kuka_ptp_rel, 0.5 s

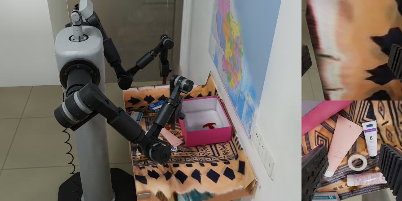R joints -53 90 56 -98 26 123 73, 447 -108 150, 6 7 -100, -48 -87 -9, 50. L joints -114 -106 87 -106 20 129 8, 477 436 101, -1 0 -100, 2 -100 0, 80. Camera 125 -1554 1310, 11 82 -56, 99 -13 0

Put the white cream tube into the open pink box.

R: PTP_REL {A1 -5.80, A2 -3.76, A3 -7.28, A4 2.30, A5 -0.29, A6 -6.48, A7 -7.37}
R: GRIP(49.9)
